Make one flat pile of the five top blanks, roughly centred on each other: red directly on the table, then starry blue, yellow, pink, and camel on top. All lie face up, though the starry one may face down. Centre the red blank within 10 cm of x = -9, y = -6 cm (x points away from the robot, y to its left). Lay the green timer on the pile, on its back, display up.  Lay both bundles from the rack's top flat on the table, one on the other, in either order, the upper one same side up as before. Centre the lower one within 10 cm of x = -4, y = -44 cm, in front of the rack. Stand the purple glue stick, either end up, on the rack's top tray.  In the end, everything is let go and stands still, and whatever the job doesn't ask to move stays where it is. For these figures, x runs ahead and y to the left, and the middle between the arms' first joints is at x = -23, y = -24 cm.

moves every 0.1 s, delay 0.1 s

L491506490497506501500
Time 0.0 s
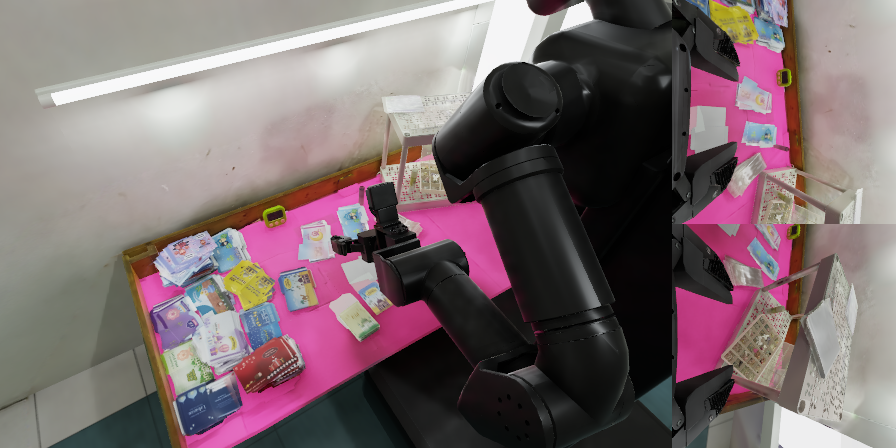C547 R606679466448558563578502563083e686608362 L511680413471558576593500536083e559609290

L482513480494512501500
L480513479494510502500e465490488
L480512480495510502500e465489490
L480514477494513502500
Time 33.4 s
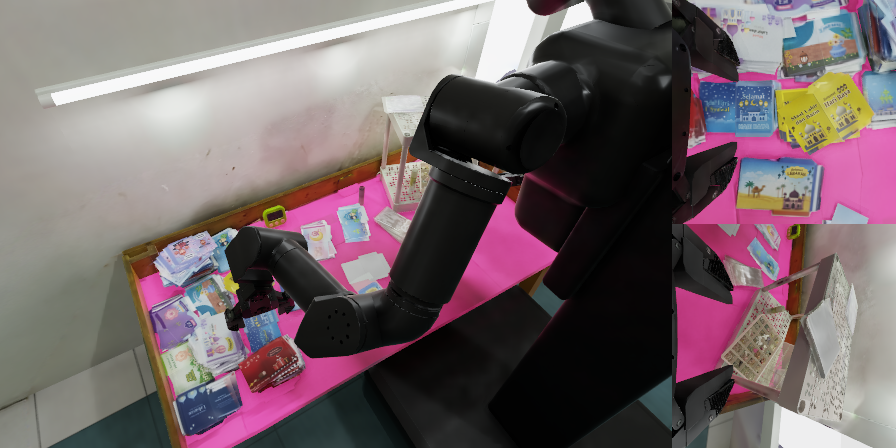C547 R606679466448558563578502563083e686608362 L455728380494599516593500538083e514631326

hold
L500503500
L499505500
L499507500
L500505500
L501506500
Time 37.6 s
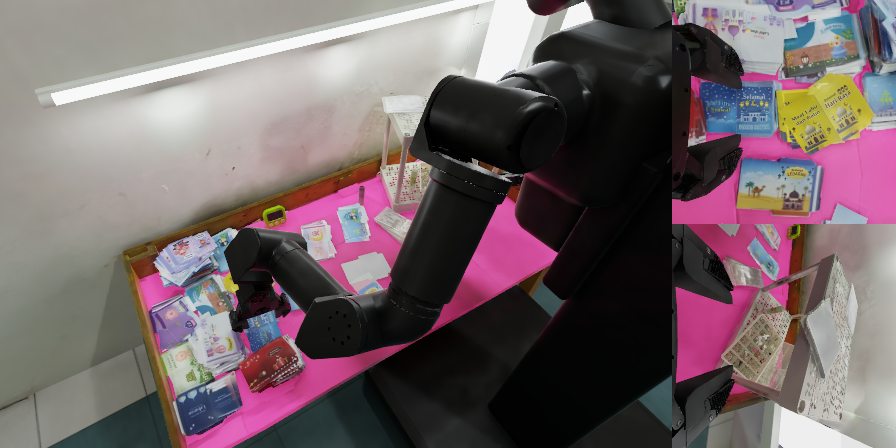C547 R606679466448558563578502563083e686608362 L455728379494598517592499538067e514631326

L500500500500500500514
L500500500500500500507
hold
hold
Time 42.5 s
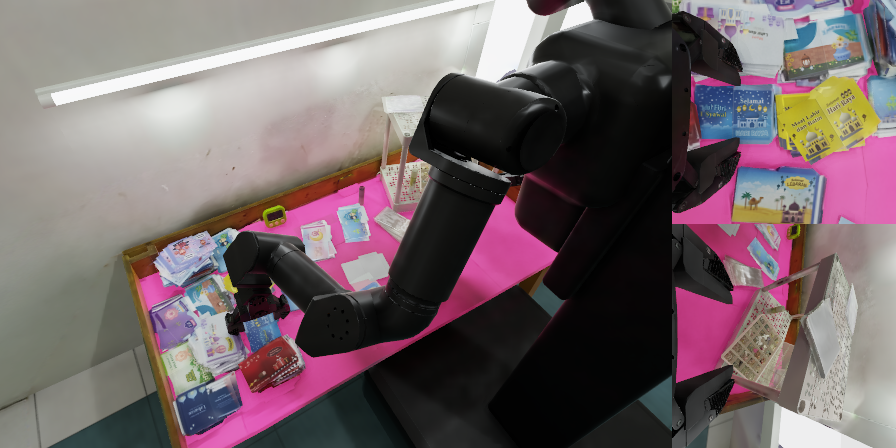C547 R606679466448558563578502563083e686608362 L453731379493599515592501539074e514632328

L506502502
L506502502
L506502502
L506502502
L506502502
L506502502501501499514
L506502502501501499510
L505502502501500499508
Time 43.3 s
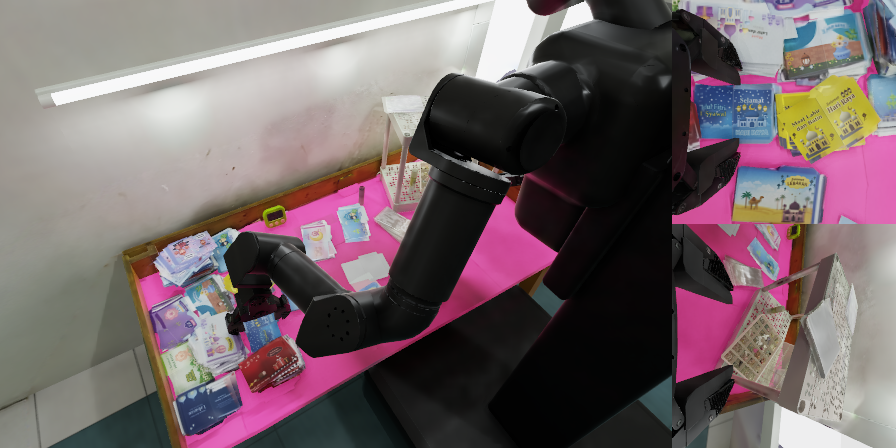C547 R606679466448558563578502563083e686608362 L455732379493599516592500538079e514632327

hold
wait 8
L499500499
L497500498
L496500497
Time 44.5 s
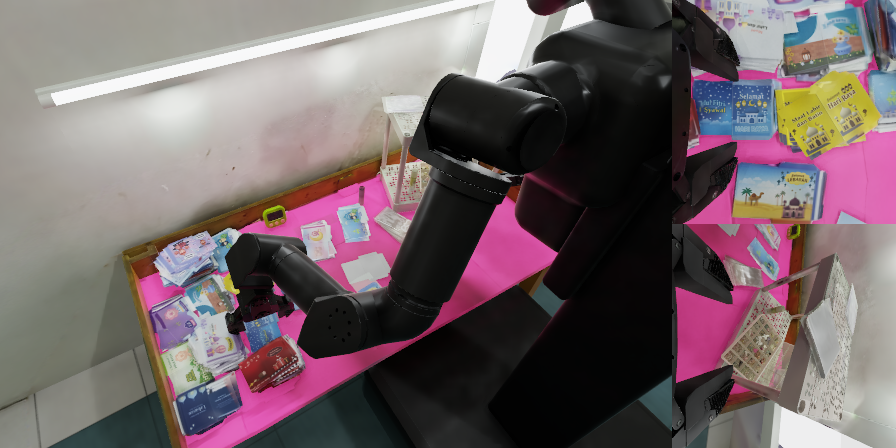C547 R606679466448558563578502563083e686608362 L455732380494598517592499538083e514632327

L494499497
L495499498
L496499499
L500501500
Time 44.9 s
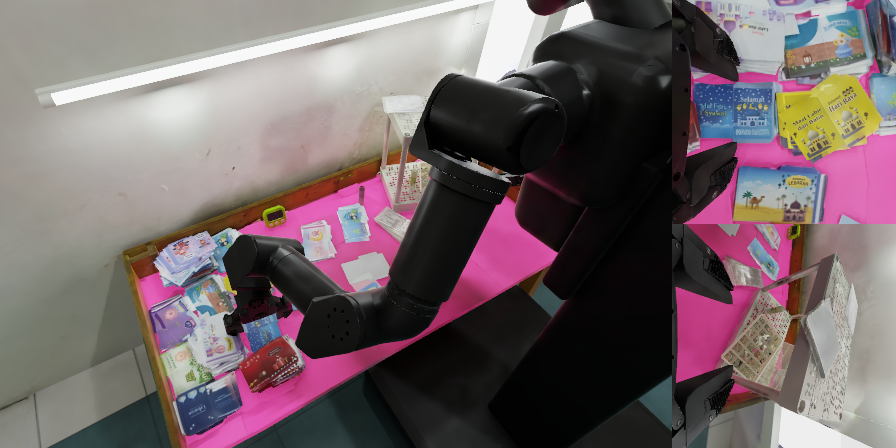C547 R606679466448558563578502563083e686608362 L454732379494598517592499538083e514632327

L502502501
L503502502
L503502501
hold
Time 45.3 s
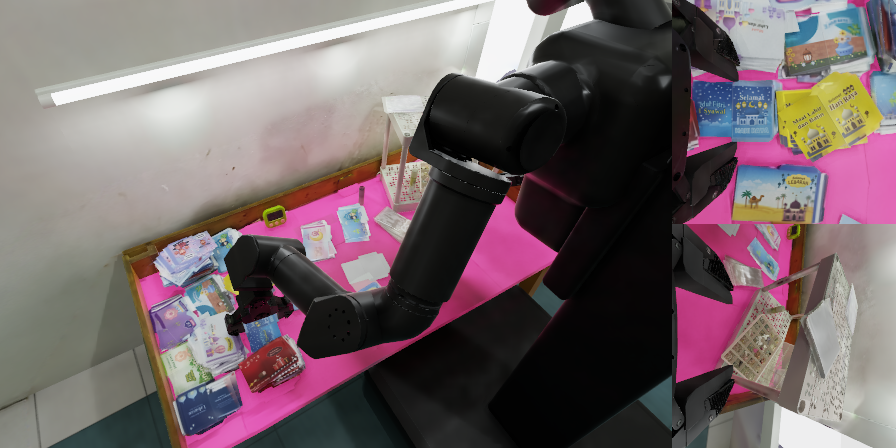C547 R606679466448558563578502563083e686608362 L455733379494598517592499539083e514632327

hold
hold
L500500500499501500484
L500500500499500500484
L500500501500500500486
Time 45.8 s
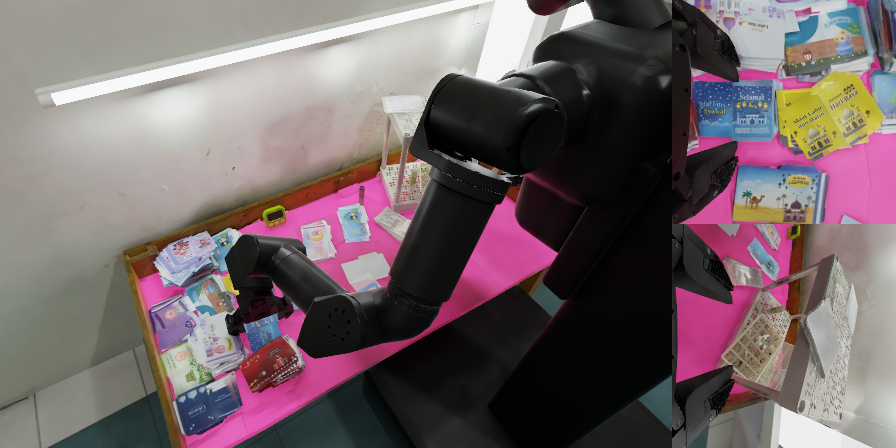C547 R606679466448558563578502563083e686608362 L454732379493599516592500538080e514632327

L502501501501500499490
L504501502501500499493
L505502501501500499494
L505502501501500499494
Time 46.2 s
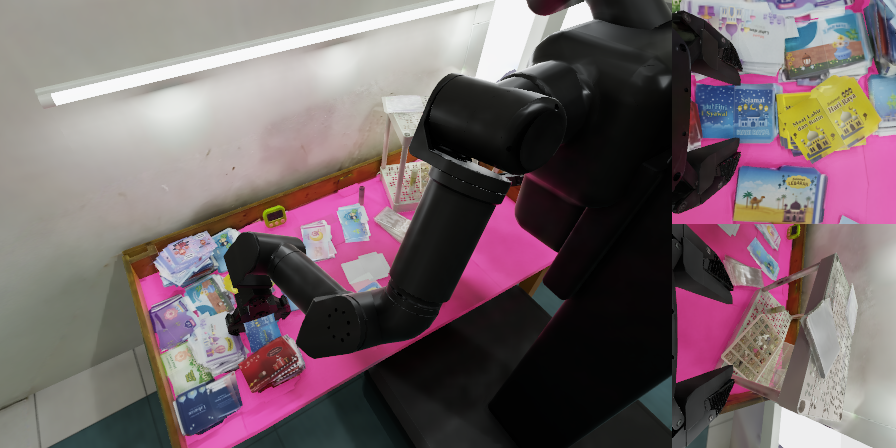C547 R606679466448558563578502563083e686608362 L454731379492598516592501538073e514632327

L505502502500500498505
L505503502
L505503502
L505503501
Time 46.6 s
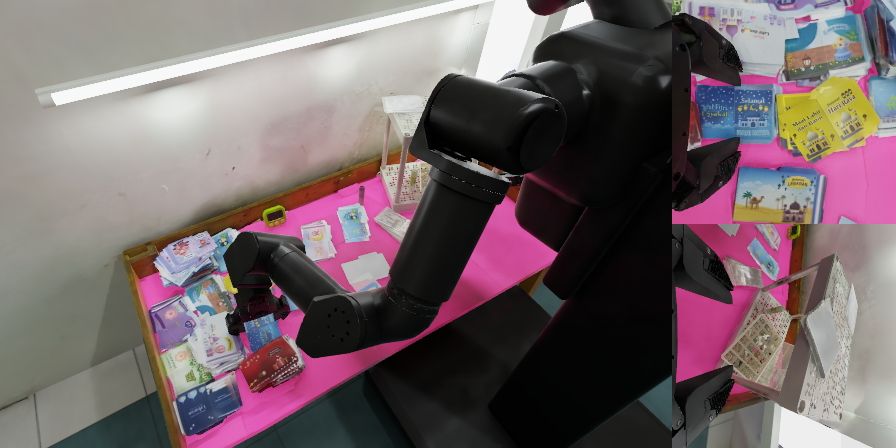C547 R606679466448558563578502563083e686608362 L454731379493599515592501539073e514632327

L505503501
L505503502
L505503502
L505503501
L505503501
L505503501
L505503501
L505503502501501499514
L505503501501501499506
L505502501
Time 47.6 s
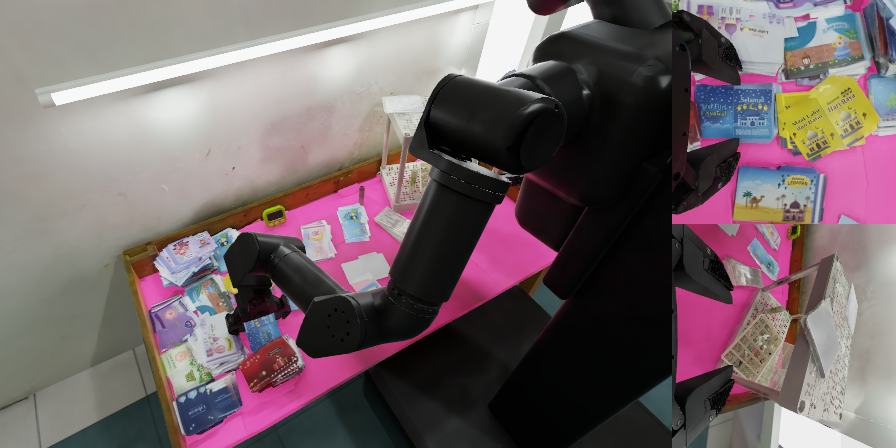C547 R606679466448558563578502563083e686608362 L454732379493598516592500538076e514632327

hold
hold
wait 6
L501499500
L503499501
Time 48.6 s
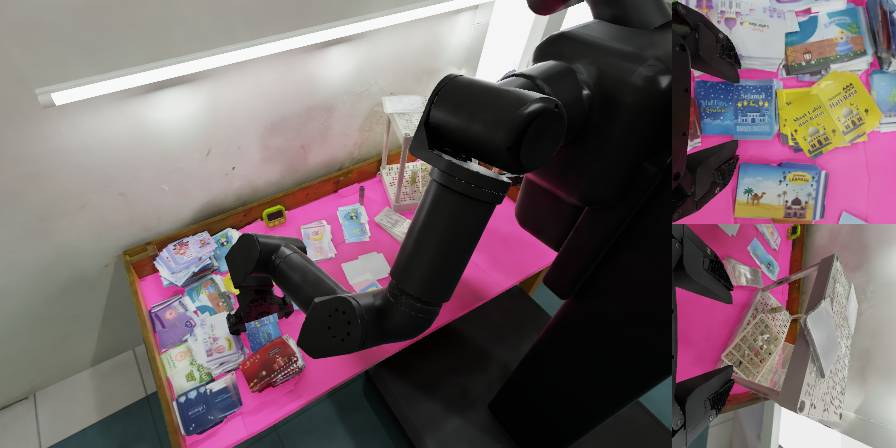C547 R606679466448558563578502563083e686608362 L455732379494598516592499538079e514632327

L502501500
L501502500
L500502499
L500502500
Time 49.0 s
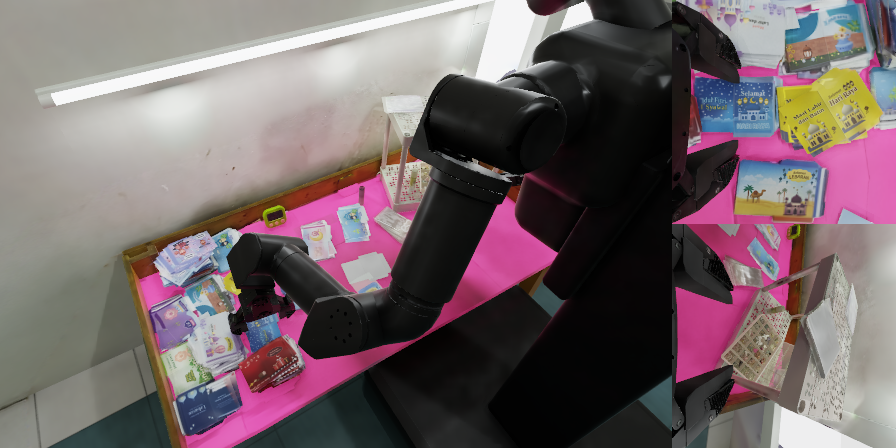C547 R606679466448558563578502563083e686608362 L456732380494598516592499538079e515632327

L499502500
hold
hold
hold
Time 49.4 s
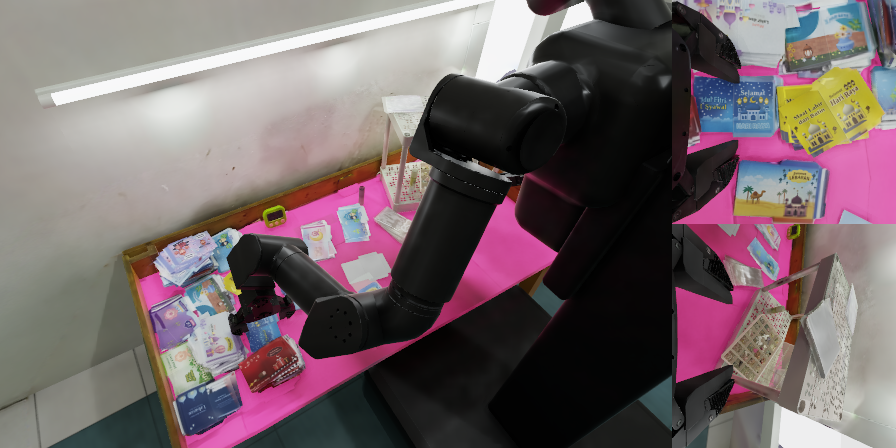C547 R606679466448558563578502563083e686608362 L456733380494598516592499538079e515632327

L499500499
L500499499
L498499499
L496499498
L495500497
L494500497
L496500497
L500500500
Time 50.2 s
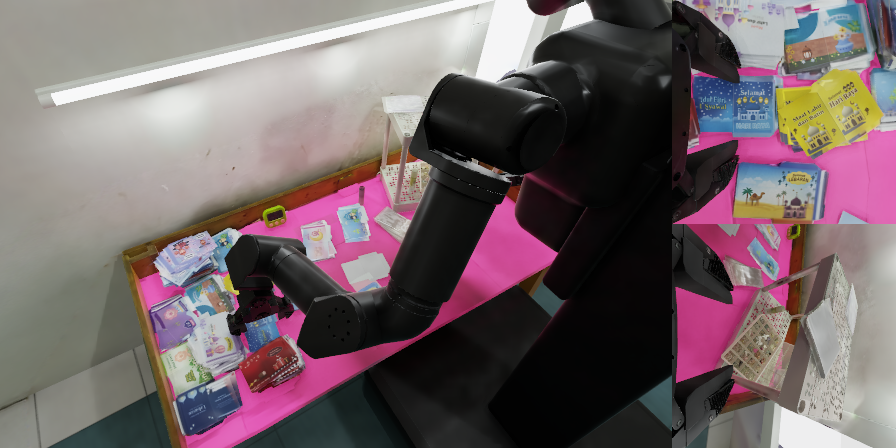C547 R606679466448558563578502563083e686608362 L455733380495598517593499538079e514632327

L500500500
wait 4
L501501500
L504501501
L506501502
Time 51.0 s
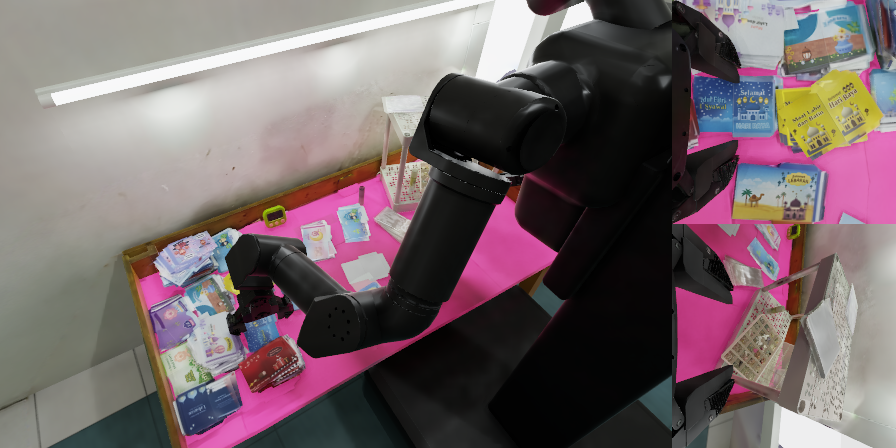C547 R606679466448558563578502563083e686608362 L455733380494598516592500538079e514632328

L506500502
L506500502
L507501502
L506501501
